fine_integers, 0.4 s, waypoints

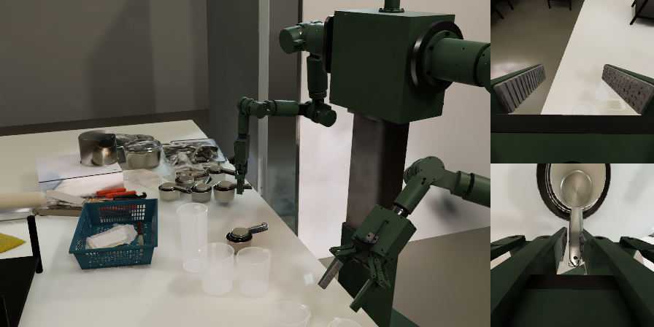R 245 -522 68, 3 -3 -100, -68 -74 0, 18. L 584 421 239, 74 2 -68, 1 -100 -1, 85. Base. Camera 1215 1090 862, -49 -80 -34, -85 52 0
24479,-52157,6790,29102,-11314,672,1775,58444,42148,23900,-28634,-85,-12572,8520,0,0,0

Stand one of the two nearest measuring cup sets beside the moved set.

24405,-51901,14577,29109,-11308,692,0,58444,42151,23881,-28635,-74,-12557,8520,-1,0,-5
